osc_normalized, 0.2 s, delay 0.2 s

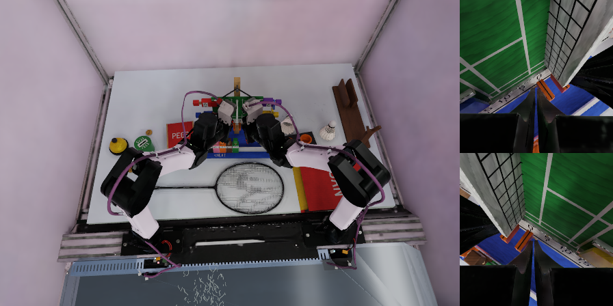R 380 -22 122, 80 48 -35, 52 -85 1, 0. L 385 23 123, 75 -56 -35, -60 -80 -1, 0. Camera -184 38 978, 47 -1 -88, -4 -100 -2

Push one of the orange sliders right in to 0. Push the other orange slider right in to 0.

[-0.027, -0.035, -0.007, -0.008, 0.018, 0.007, 1.00, -0.109, 0.129, 0.039, 0.010, 0.044, 0.003, 1.00]
